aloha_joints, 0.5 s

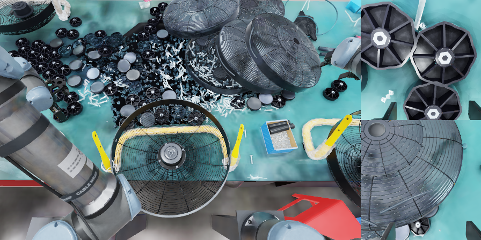R joints -112 -109 -103 -41 104 9, 572 -587 236, 36 11 -93, -43 -86 -27, 87. L joints -49 -124 -112 -34 96 86, 488 559 18, -7 7 -99, -71 -70 0, 88. Camera 86 -5 819, 42 0 -91, 0 -100 0
[-0.859, -2.161, -1.962, -0.601, 1.674, 1.493, 1.00, -1.955, -1.902, -1.791, -0.717, 1.817, 0.152, 0.99]

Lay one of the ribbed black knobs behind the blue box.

[-0.855, -2.181, -1.965, -0.577, 1.674, 1.495, 1.00, -1.955, -1.902, -1.791, -0.717, 1.817, 0.152, 1.00]
